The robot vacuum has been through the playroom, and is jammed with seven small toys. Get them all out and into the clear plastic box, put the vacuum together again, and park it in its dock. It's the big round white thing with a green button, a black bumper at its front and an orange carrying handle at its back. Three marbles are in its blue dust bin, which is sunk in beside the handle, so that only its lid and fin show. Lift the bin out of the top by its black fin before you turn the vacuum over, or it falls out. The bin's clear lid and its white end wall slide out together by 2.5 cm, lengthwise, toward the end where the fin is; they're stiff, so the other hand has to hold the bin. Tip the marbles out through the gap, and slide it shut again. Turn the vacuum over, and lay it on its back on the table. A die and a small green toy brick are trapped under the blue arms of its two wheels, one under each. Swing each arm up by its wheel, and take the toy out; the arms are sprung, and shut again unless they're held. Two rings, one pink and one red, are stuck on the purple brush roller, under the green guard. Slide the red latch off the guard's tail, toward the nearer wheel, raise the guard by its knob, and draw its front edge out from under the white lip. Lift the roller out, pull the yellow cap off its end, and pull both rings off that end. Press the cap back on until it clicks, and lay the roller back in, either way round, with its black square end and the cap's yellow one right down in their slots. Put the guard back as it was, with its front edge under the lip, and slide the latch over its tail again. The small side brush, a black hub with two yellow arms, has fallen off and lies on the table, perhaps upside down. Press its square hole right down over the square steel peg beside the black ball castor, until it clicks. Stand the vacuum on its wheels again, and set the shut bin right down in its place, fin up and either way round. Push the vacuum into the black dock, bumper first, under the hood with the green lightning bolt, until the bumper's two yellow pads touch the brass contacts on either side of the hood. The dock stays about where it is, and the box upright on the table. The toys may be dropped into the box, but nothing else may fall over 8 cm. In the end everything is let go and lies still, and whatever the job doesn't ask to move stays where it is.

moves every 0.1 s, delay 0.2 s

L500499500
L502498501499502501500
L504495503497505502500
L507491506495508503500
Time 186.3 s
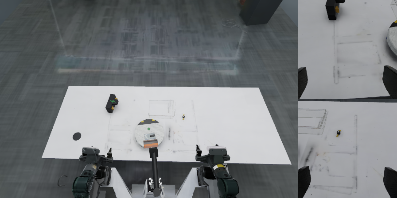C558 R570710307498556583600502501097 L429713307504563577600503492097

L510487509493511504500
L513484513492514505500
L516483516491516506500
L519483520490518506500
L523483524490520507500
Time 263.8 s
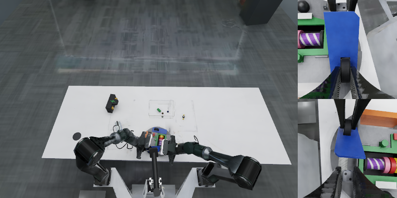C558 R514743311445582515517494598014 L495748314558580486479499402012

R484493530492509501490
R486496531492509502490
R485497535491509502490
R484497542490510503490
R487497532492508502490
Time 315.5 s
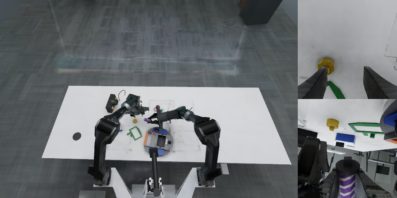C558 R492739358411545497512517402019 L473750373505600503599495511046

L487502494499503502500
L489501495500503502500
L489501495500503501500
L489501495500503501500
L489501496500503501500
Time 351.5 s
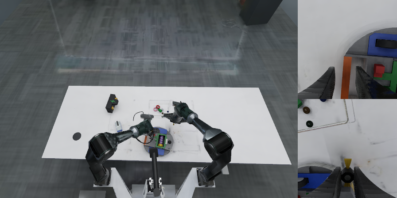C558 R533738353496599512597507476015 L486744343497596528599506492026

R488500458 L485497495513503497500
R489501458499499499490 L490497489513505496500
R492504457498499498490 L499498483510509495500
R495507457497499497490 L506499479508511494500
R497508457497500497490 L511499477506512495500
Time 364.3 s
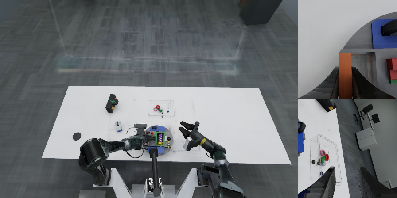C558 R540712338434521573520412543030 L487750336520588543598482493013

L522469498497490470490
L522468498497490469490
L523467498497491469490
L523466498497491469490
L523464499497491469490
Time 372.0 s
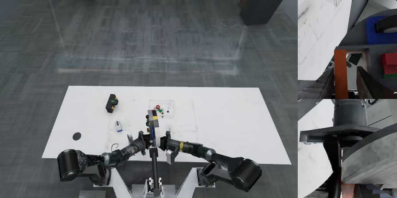C558 R500715316406521527496414552013 L500719324579526555495413548029

R500497498 L500503500
R500497498 L489500492
R500498498 L479497484
R500497498 L470495477
R500498498 L466496477498499503500
L475502485497499504500
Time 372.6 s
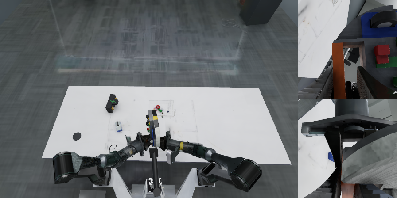C558 R500715315406520527495413550013 L496716320581523554494412547030

L485508492497499504500
R498493501500500503490 L484507488501503505500
R497490502500500504490 L478498482506507503500
R497490502500500504490 L476495480508507503500
R497491501500500504490 L475498483511506507500
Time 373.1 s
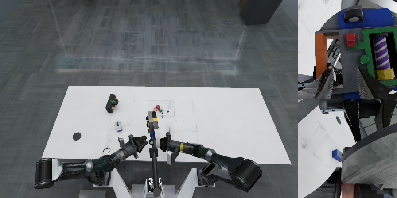C558 R501718315407524526493414551013 L487707317581515556488410541030

R498493501 L472498488515504511500
R498503504503501494490 L473504495515500517500
R497512506506503485490 L475511500514498521500
R497520507507504478490 L479517504510495524500
R499525508508504475490 L481516506508494524500
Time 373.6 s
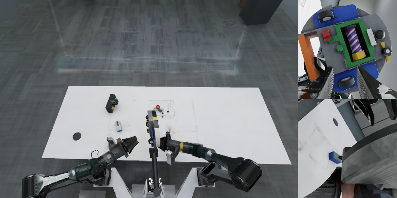C558 R499716316407525527491413549013 L475699315581506559495402517030

R501526509507505474490 L483518509505494525500
R501524509507505474490 L483520510502494527500
R501523509507504474490 L483522512499494527500
R502523509506504474490 L482523513497493527500
R503525508505504473490 L482526515494494527500
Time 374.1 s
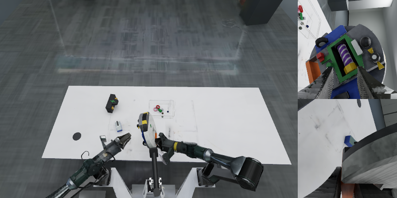C558 R498724318421551534465416542013 L466700322568518571521402505030

R504525507505504472490 L482529516490494527500
R505524507504503471490 L482530516487495527500
R506523506503502471490 L482531516484496526500
R507523504502502471490 L482532515482497525500
R507523503502502471490 L481533515480497524500
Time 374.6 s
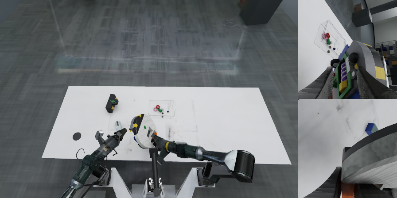C558 R497732320443572539439431540013 L458705330550540577550414512030

R507521505503502471490 L480534515479498522500
R508520505503501471490 L479535514477498521500
R509518505503501470490 L479536513476500519500
R511518505504501470490 L479536512474501519500
R512516506504502470490 L479536512473502518500
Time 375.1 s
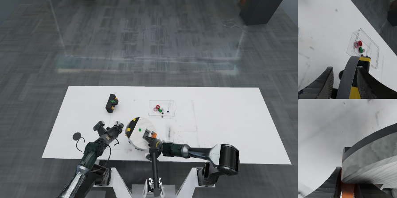C558 R496740321471587539419456539013 L451712340531566569571436529030

R513515506504502470490 L479536511473503516500
R514514507504502469490 L479537511472504515500
R515513506504501469490 L479537510472505514500
R516517506503501474490 L481539509471506512500
R517520506503502479490 L482539509471507511500
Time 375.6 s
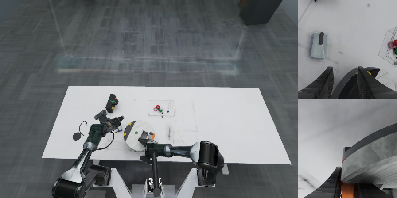C558 R495746322501592540408485537013 L443722350515587547584464541030

R517520505503503486490 L484541509471509510500
R516519505504503490490 L486542510471510509500
R516514505504503492490 L488543510471511508500
R516512506504503493490 L490543510471511508500
R516507506504502494490 L493532501477507505500
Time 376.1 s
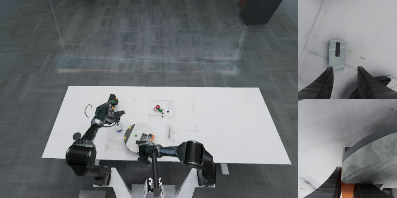C558 R495755322513591538407498537013 L438735360505598519592488537030

R517503506504502494490 L495520492484504503500
R518502505504503493490 L497511485489501501500
R519502504504503492490 L498508484491500501500
R520502504503503492518 L498508485491499501500
R520501504503503492518 L498508485491499501500
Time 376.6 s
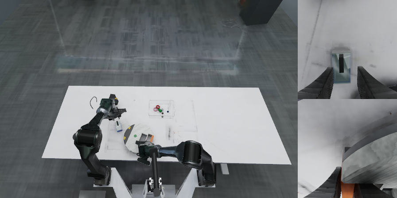C558 R494756322511591539407496536013 L437741365501600507595496532030

R518501504503503493514 L498506487493499500500
R516502502502502493500 L499504492496500500500
R512502500501501495500 L499502495
R507502499500500497500 L500502497
R504502499 L500502497
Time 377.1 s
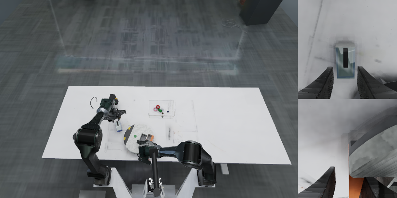C558 R498756323516589542408499538030 L437743362500600501595499532030

R501487495499501499500 L500502498
R500472492499502500500 L500502498
R499460489499503501500
R505465504499506504500
R513476519500509506500
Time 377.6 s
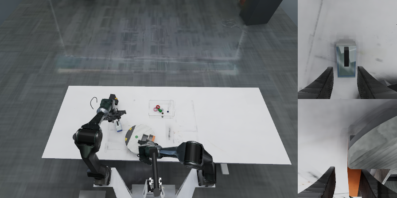C558 R499750322519589542408501540030 L436743361500600500595500532030

R518485531500512507500
R516491526500510505500
R517493526500510506500
R519492527500510507500
R523490531501512508500
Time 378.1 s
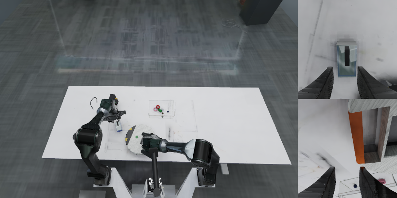C558 R507743330521589540415496552030 L436743361500600500595500532030

R516492524501509506500
R518493523501509506500
R522492524501510507500
R527490528502512508500
R520492521502509507500
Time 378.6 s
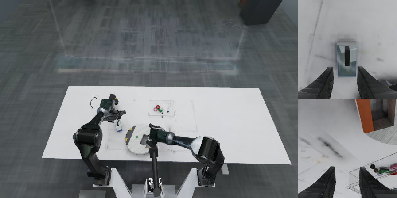C558 R517739340522590538424491565030 L436743361500600500595500532030

R521492519502509507500
R524492520502510507500
R530490524503512507500
R522492518503509506500
R523492516503508506500
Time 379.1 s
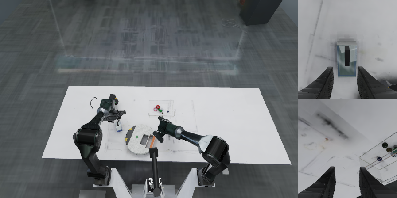C558 R530736348523590537437485576030 L436743361500600500595500532030

R527492517504510507500
R532490519504511507500
R525492515503509506500
R520493512503507505500
R517494509503506505500
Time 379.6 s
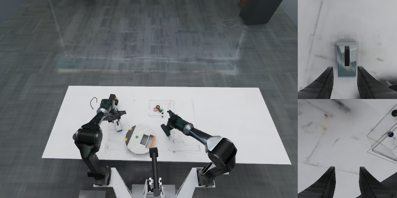C558 R543733353524589538450479584030 L436743361500600500595500532030

R516494508503506505500
R514495508503505504500
R510496507503504504500
R507496506503503504500
R506496506503502504500
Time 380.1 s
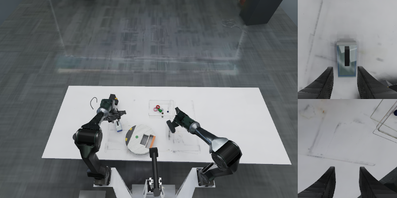C558 R550731355526589537458475587030 L436743361500600500595500532030

R505496506503502503500
R505496506503502503500
R505496506502502503500
R503496506502502503500
R500497506502501503500
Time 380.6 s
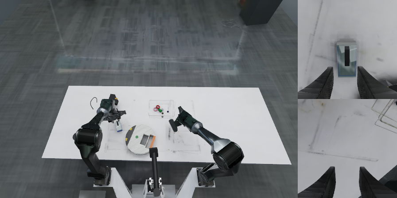C558 R554730356526589538461474588030 L436743361500600500595500532030

R498497505502500503500
R497497505502499503500
R496497504502499503500
R496498504502499503500
R497498503
